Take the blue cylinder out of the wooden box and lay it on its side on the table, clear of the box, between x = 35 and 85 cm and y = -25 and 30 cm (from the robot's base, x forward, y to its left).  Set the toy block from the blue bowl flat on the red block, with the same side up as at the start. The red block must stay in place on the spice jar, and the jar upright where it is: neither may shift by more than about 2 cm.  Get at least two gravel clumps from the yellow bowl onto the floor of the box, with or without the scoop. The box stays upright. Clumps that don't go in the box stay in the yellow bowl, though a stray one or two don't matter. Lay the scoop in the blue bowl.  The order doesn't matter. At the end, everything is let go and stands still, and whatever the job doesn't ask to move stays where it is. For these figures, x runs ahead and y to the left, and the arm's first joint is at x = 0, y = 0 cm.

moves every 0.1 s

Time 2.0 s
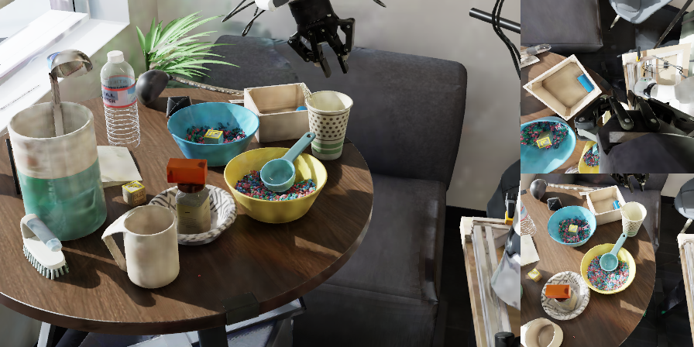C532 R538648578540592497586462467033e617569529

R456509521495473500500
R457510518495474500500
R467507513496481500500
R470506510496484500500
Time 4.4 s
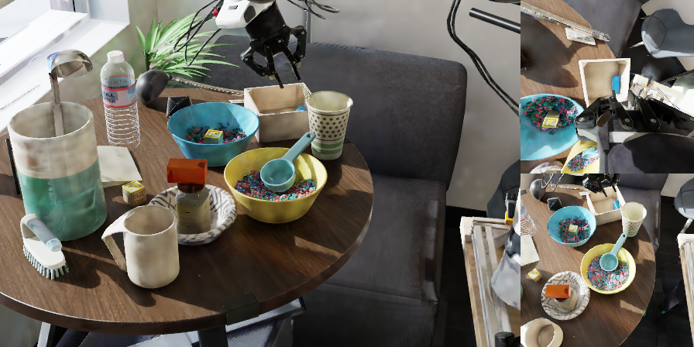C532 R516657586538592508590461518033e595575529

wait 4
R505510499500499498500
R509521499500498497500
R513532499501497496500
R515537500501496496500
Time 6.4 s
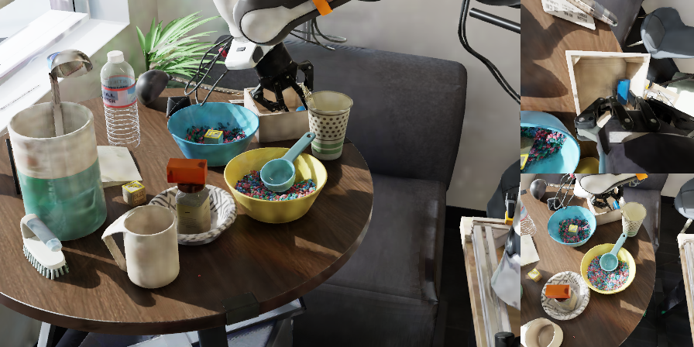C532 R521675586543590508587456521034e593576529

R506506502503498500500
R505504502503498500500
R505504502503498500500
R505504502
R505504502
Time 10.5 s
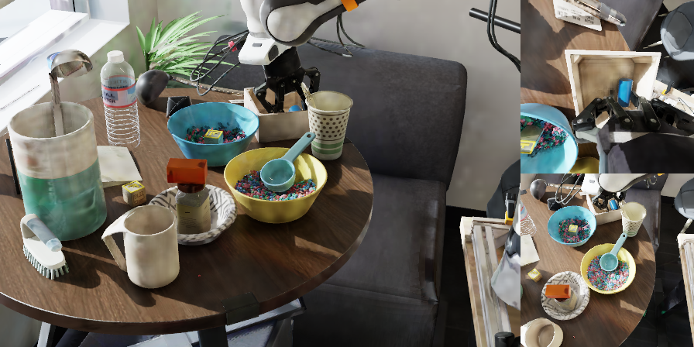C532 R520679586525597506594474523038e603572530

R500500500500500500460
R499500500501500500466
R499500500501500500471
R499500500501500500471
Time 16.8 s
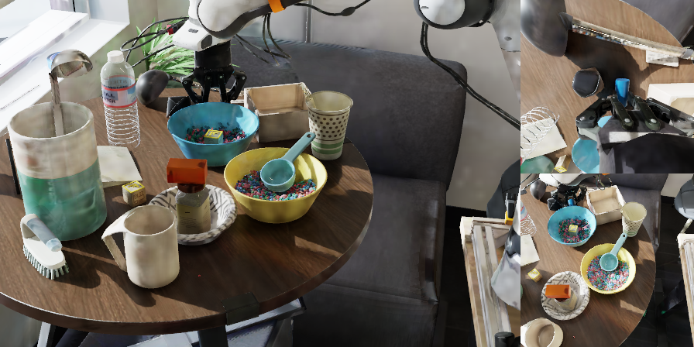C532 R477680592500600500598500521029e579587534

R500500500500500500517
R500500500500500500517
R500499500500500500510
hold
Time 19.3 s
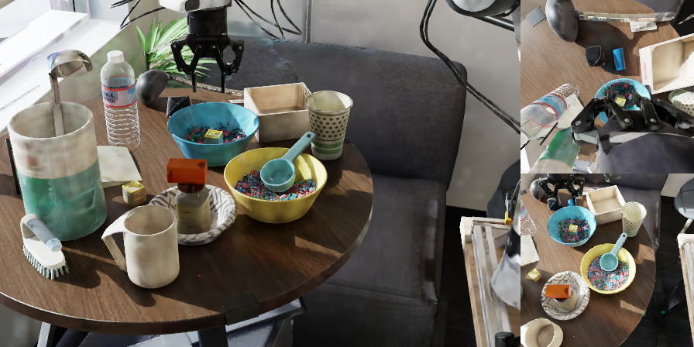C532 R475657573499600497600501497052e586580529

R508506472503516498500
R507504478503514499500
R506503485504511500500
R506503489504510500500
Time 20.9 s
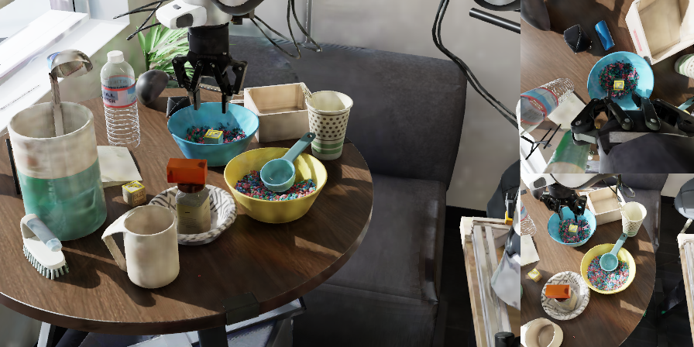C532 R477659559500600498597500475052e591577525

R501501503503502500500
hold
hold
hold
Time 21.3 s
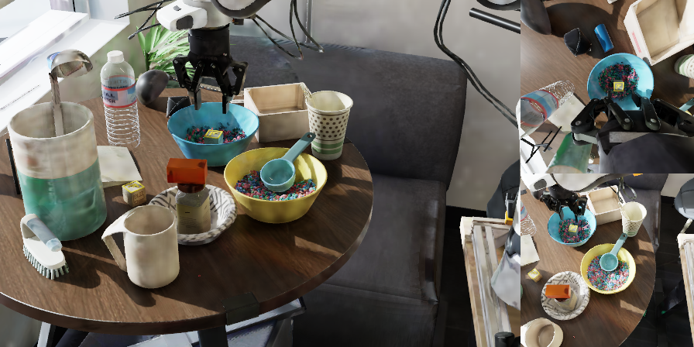C532 R478659559500600500596500473052e592577525

hold
hold
R501512500500499500500
R501523500
R502523500
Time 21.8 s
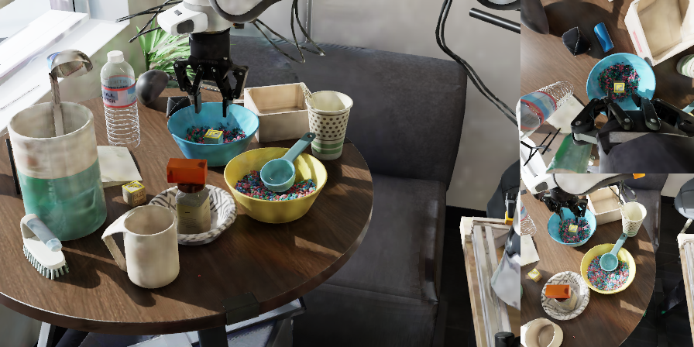C532 R478661559500600500596501473052e592577525

R501525500
R500524501
R499523501
R498519502
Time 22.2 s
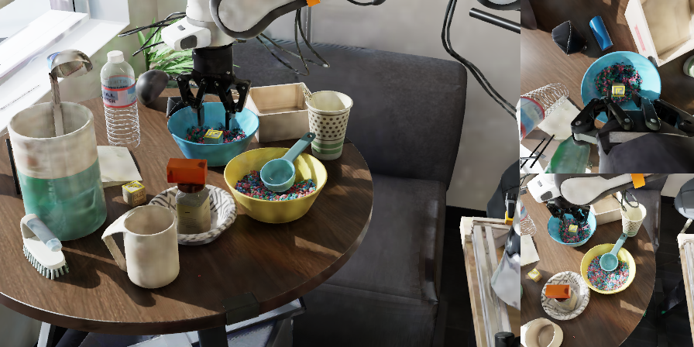C532 R479669559500600501596501473052e592577525

R497517502
R496515502
R495515502
R495515502
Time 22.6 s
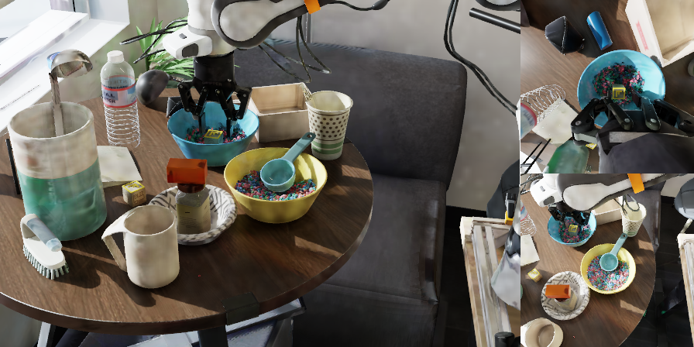C532 R479672558500600501596501473052e591577524

R495515502
R495515503
R495512503
R495509503
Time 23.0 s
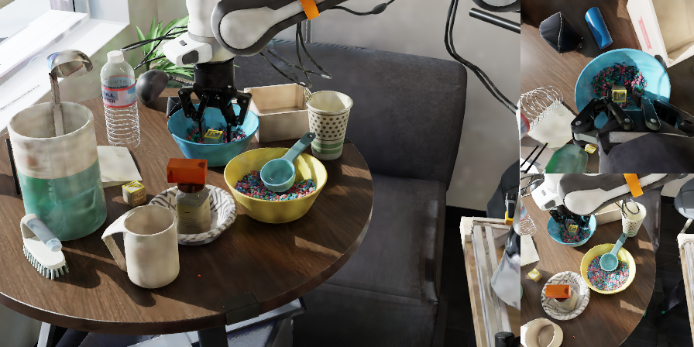C532 R479675558500600501596501473052e591577524

R495507502
R495505502
R495504502
R495503502
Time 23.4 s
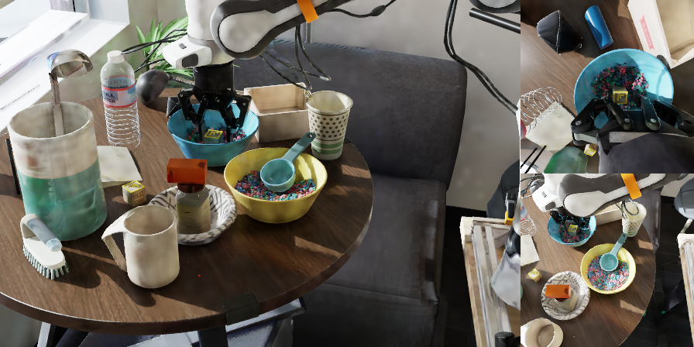C532 R479676559500600501596500474052e590578524

R496501501
R496499500
R496498499
R498498499
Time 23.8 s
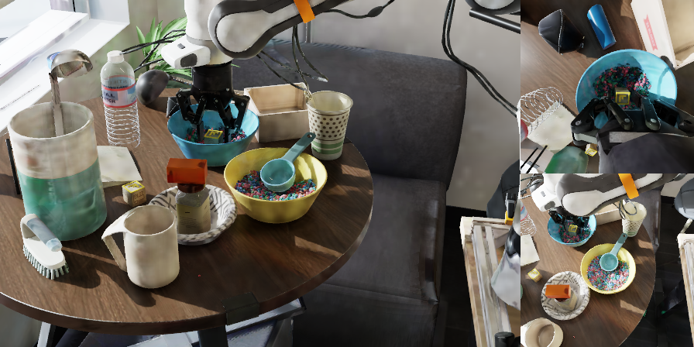C532 R478677559499600501597501474052e589578525

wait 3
R502500500
R502500500
R502500500
hold
hold
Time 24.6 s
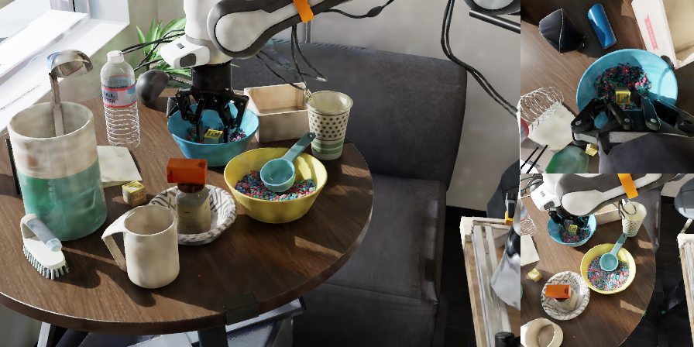C532 R478677559500600500597500474052e589578525

hold
hold
hold
R500500500500499500460
R500500500500499500460
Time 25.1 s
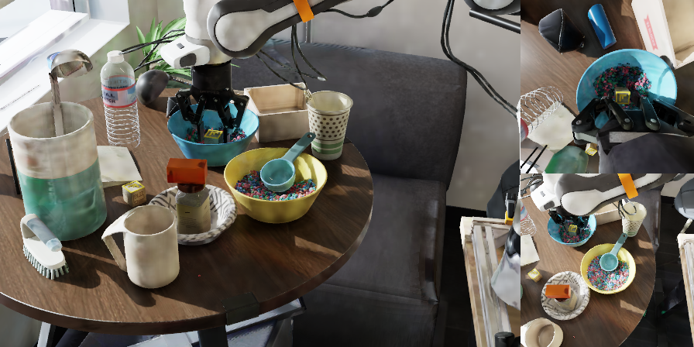C532 R478676559500600500597500474049e589578525

R500500500500499500460
R500500500500500500462
R500500500500500500470
R500500500500500500470
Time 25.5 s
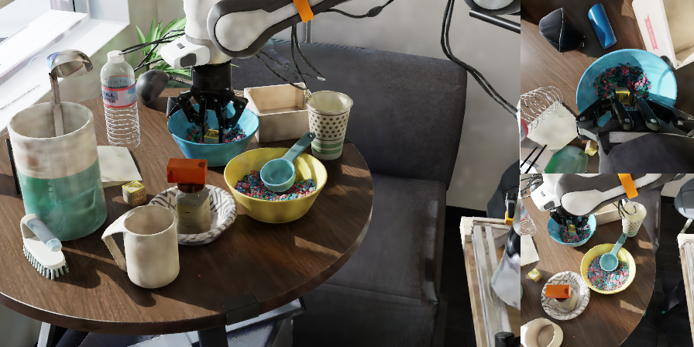C532 R478676559500600500597500475029e589578525

R500500500500500500470
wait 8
R500487500
R500474500
R500452500500499500490
R501435500500498500490
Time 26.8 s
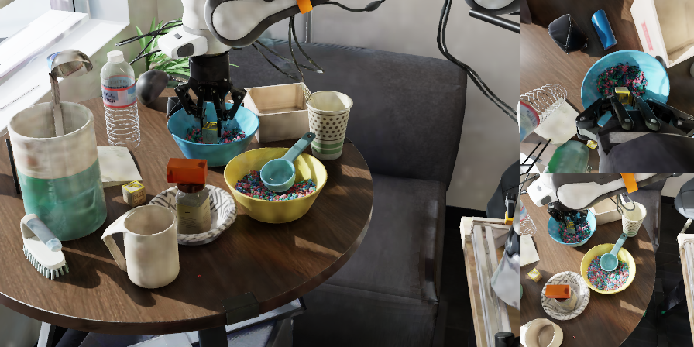C532 R478672559501600500597499475029e589578525

R502423500500496500490
R503418501501495501490
R503421495501495501490
R502425489502494500490
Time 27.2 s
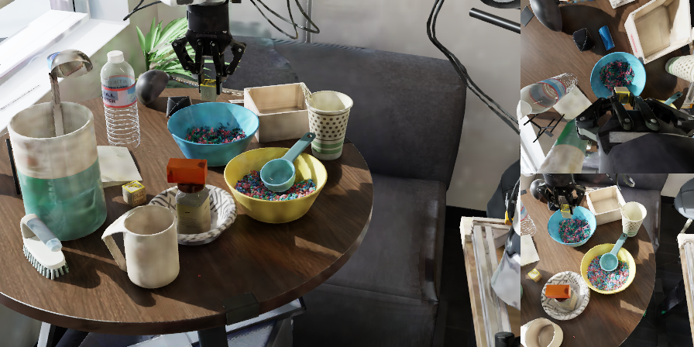C532 R478646557500600497598500480029e593576525

R501446477503495499490
R498465468503496499490
R497481462504498499490
R498493459504499499490
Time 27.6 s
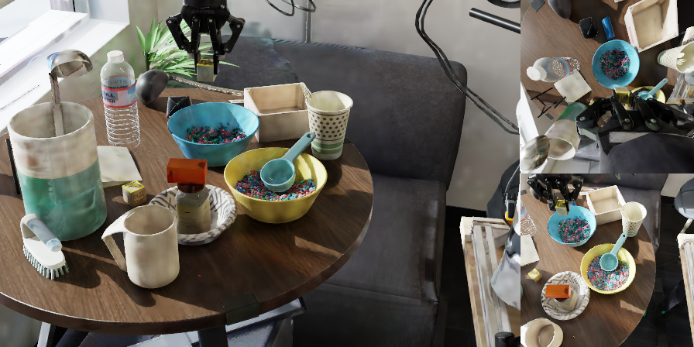C532 R477634546500600496599500486029e593576524

R498499458504500499490
R499501458504501500490
R501501472504502500490
R502502472505502500490
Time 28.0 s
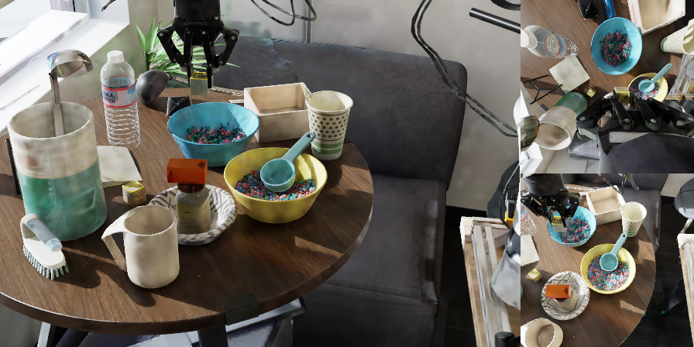C532 R475634533500600496599499488029e593576521

R502504470504501500490
R502505463504501500490
R502505472504501500490
R502505470504502501490
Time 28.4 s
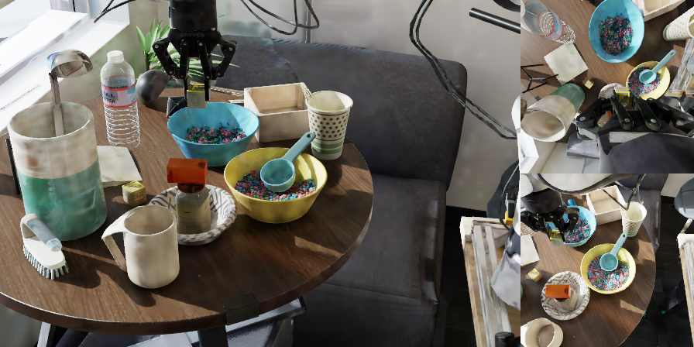C532 R475635521501600496599498490029e593576519

R501506469504502501490
R499507463504501501490
R499506472505501502490
R497507471505501502490
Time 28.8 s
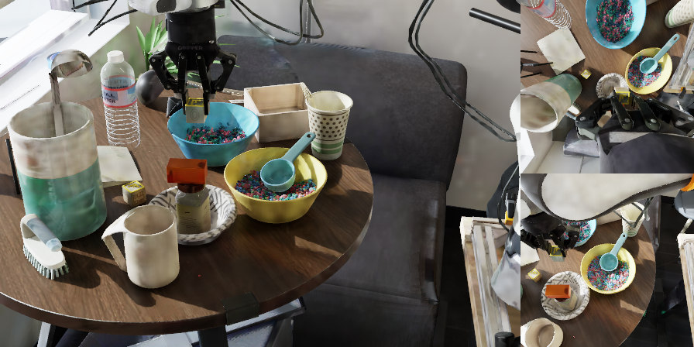C532 R475636510502600496600498491029e593576516

R496507473504502502490
R495507473504502502490
R494506475504502503490
R493505481504502503490
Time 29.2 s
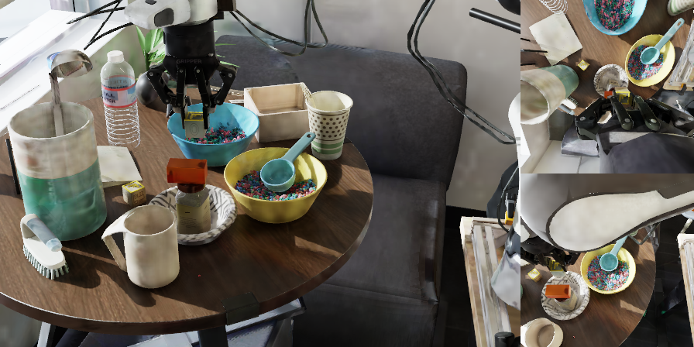C532 R476637500503600496600497492029e592576514

R493504486504502503490
R492503490504502503490
R492502491504502503490
R491502492504502503490
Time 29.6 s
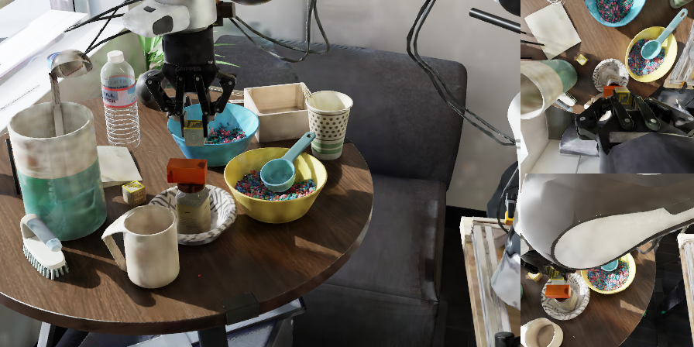C532 R476638496503600496600497492029e592576513

R491501492504502503490
R491501493504502503490
R491501493504503503490
R491501494504503503490
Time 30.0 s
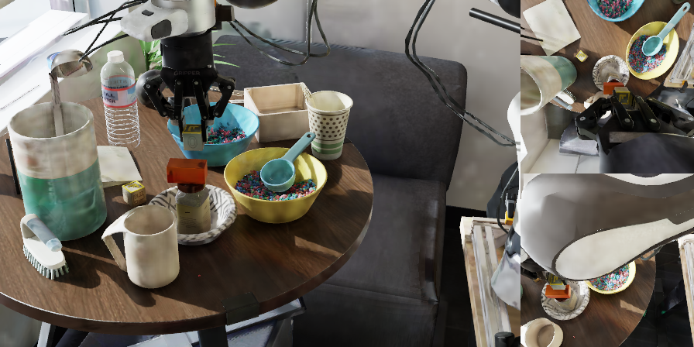C532 R476638493503600496600497493029e591577513

R492501497504503503490
R492501499504502503490
R492500501504502503490
R492500502504502503490
R492500502504502503490
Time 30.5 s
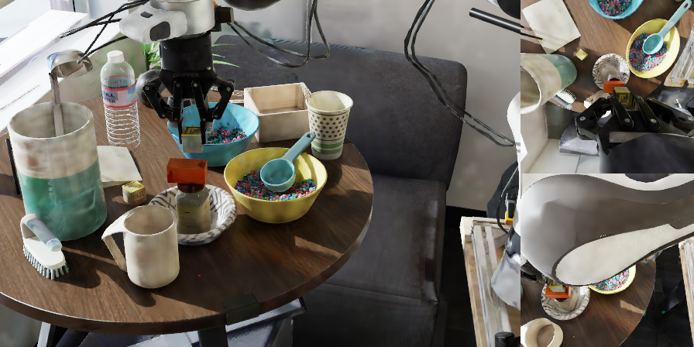C532 R475638492503600496600497493029e591577512

R492500502504502503490
R493500501504502503490
R495500501503502502490
R498500501
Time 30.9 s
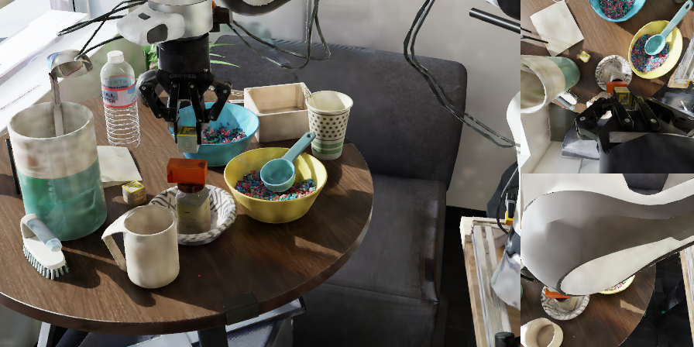C532 R474638492501600500600499491029e591577512

hold
hold
hold
hold
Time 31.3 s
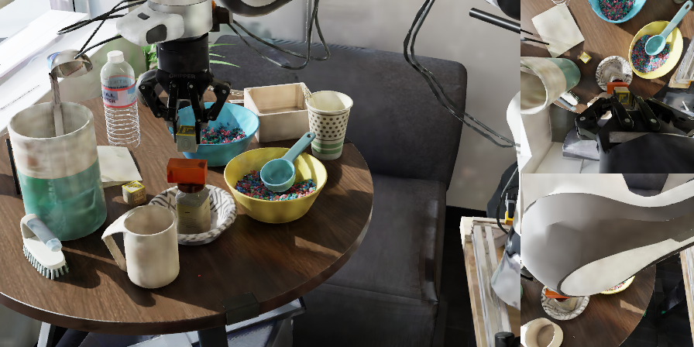C532 R473638493500600500600500490029e591577512

hold
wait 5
R499505499499499500490
R498509499499498500490
R497511499
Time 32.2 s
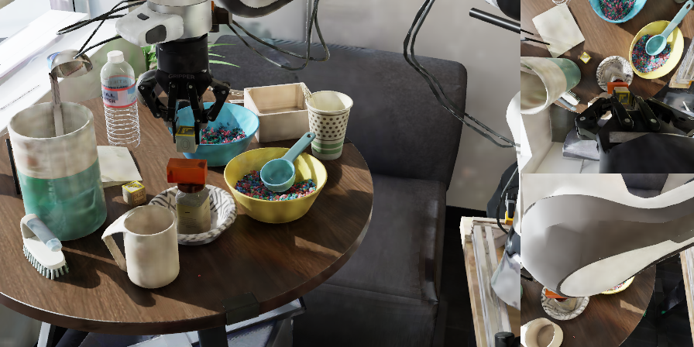C532 R473639492500600500600500490029e591577511

R498514499
R499514499
R500512499
R501512499
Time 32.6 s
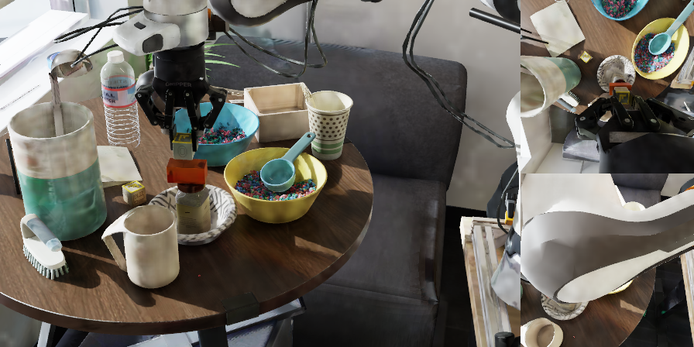C532 R472642492500600501600500490029e590578511

R502512499
R503511500
R503508500
R503506500
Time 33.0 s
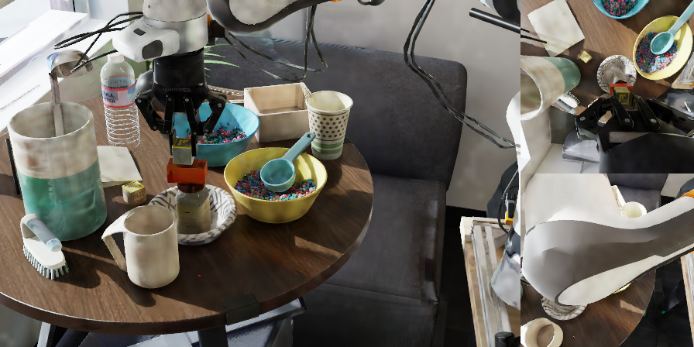C532 R471644492500600501600500490029e590578511

R503504499
R503504499
R503504500
R503503500
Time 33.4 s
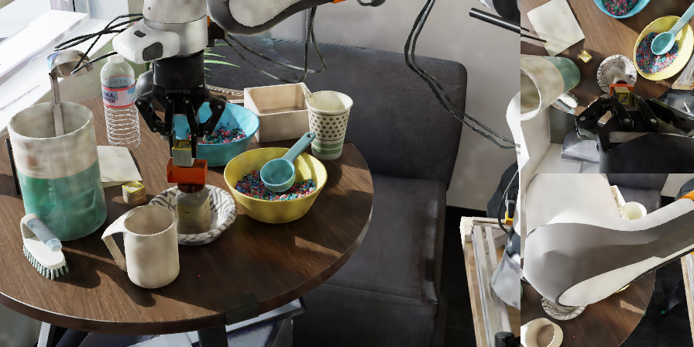C532 R471645492500600501600500491029e590578511

R503501499
R503499499
R503499499
R503499499
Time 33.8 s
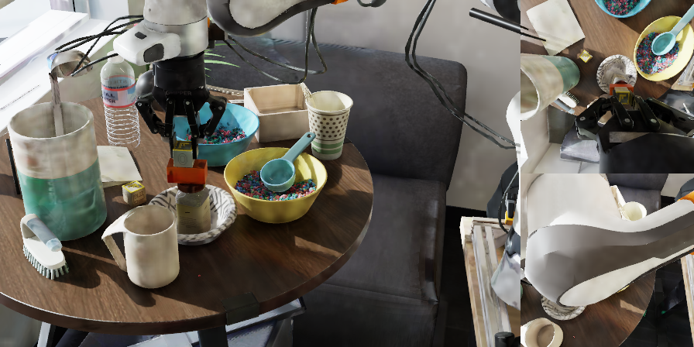C532 R472645492500600501600500492029e590578511

R503499499
R502499500
hold
hold
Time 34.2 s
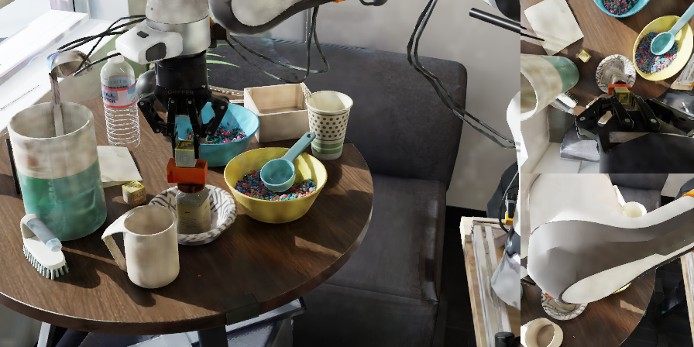C532 R472645492500600500600500492029e590577511

hold
R499500499500499500522
R499500499500499500522
R499500499500499500522
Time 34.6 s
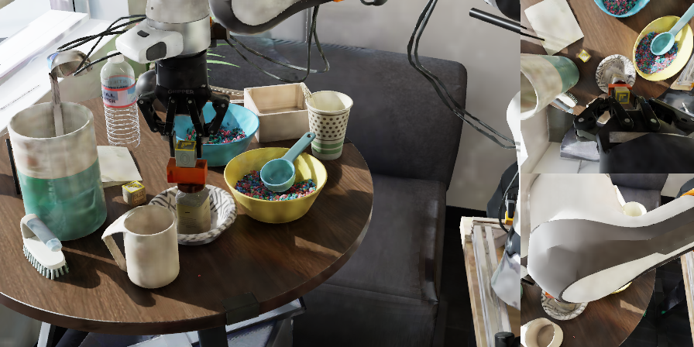C532 R472645492500600500600500492037e591577512

R499500499500500500515
R499500500501500500505
hold
hold
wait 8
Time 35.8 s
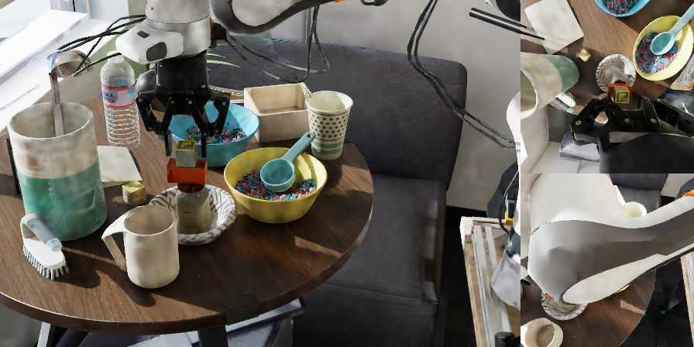C532 R472645492500600500600500493052e591577512

hold
hold
hold
R500488499
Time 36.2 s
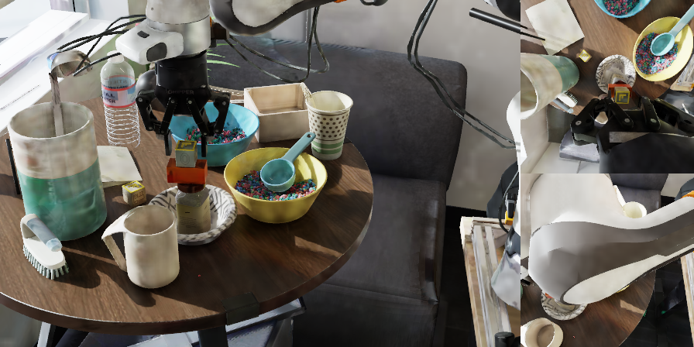C532 R472644492500600500600500493052e591577512

R500476499
R509465507500503500500
R519459516500506499500
R530470525500508499500
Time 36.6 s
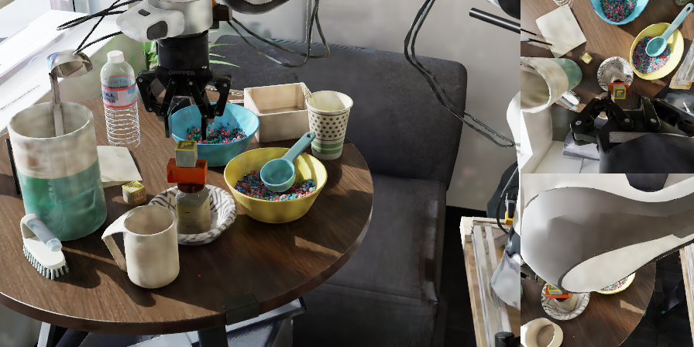C532 R473636494499600501600501490052e592577512

R539482531499510499500
R544494533499510499500
R550504535499511498500
R551508534499511498500
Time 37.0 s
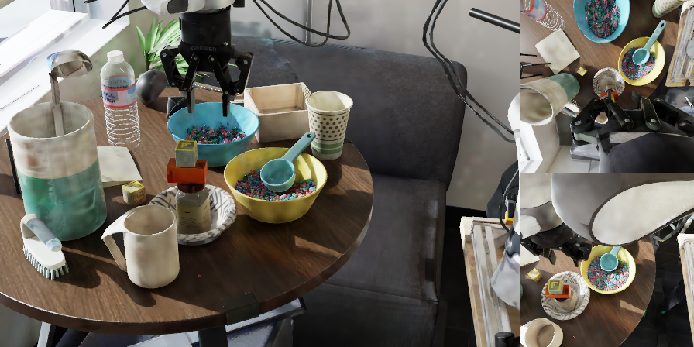C532 R481632503500600501598500481052e599573516

R550510533499511500500
R549513532499511501488
R549516531499512501488
R548518530499512501491
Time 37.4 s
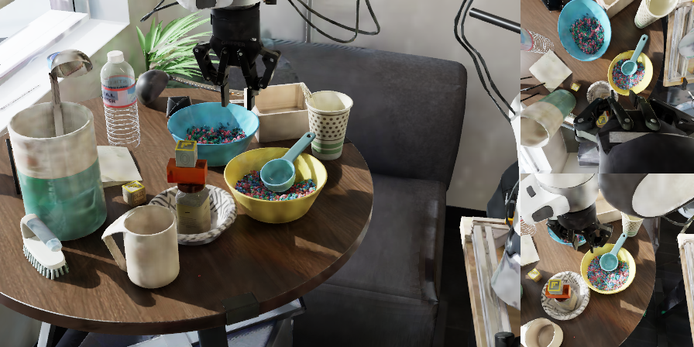C532 R493634514501600502595499469039e612569520

R547522529498513501500
R546525528498513501500
R545528527498513502500
R543529526499513502500
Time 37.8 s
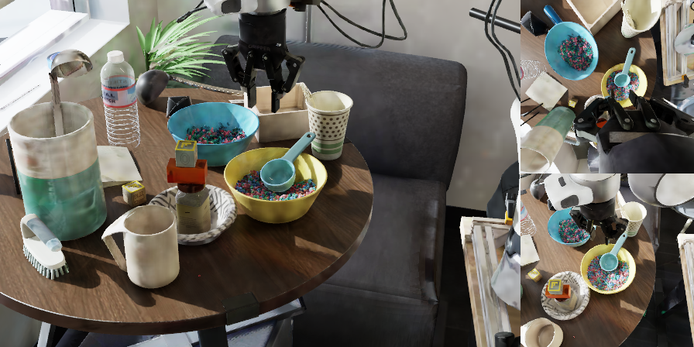C532 R503640523502600501590499456039e622568523

R540528523499512502500
R536525519498511502500
R531521515498509502500
R526517510498507502500
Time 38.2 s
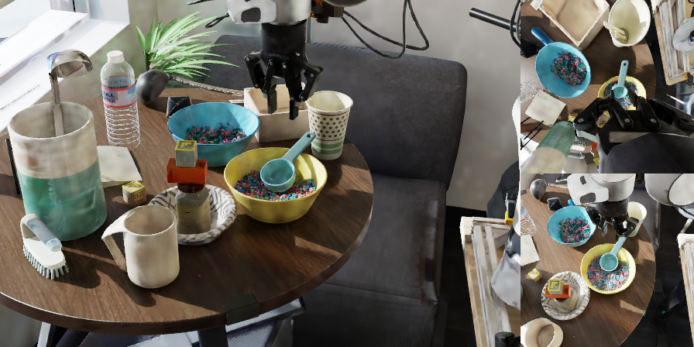C532 R511646529501600501585499447039e629567525

R522514508499506502500
R519513506499505501500
R517511506499504501500
R515511506498503501500
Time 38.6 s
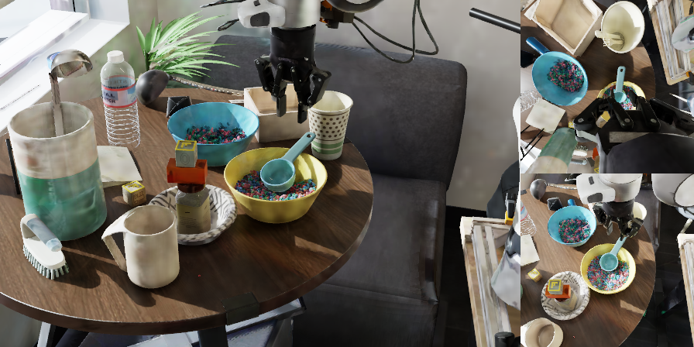C532 R514649531501600501583500444039e633567525

R514510506498503502500
R514510506498503502500
R515510505499504501500
R513508503499503501500
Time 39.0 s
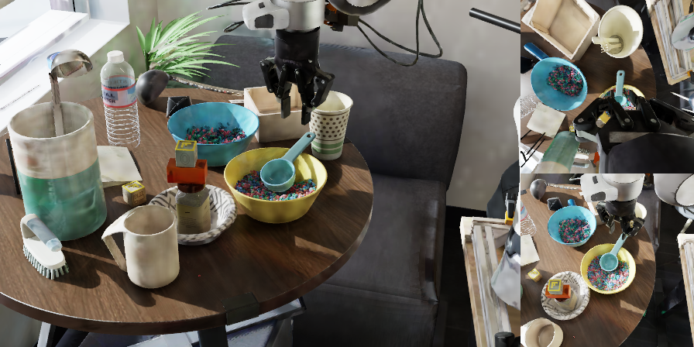C532 R516650533501600501581500441039e634567525

R511506501
R509505500
R508504500
R508504500
